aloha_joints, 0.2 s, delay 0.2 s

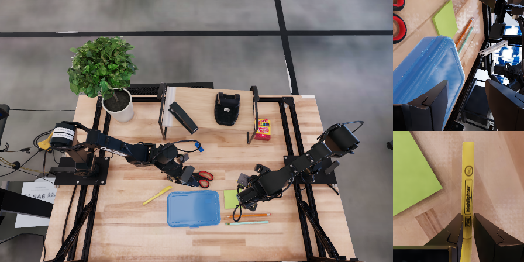R joints 29 93 50 -49 13 55, -80 -224 45, 22 7 -97, 88 -45 17, 8. L joints -1 99 46 23 25 -76, -87 12 126, -44 -77 -46, -23 -40 89, 32. Camera -291 14 1051, 42 -1 -91, -1 -100 1
[-0.009, 1.722, 0.796, 0.397, 0.438, -1.327, 0.41, 0.500, 1.629, 0.870, -0.847, 0.231, 0.953, 0.10]

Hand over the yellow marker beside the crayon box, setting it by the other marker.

[-0.009, 1.722, 0.796, 0.397, 0.438, -1.327, 0.40, 0.535, 1.694, 0.953, -0.873, 0.362, 0.816, 0.00]
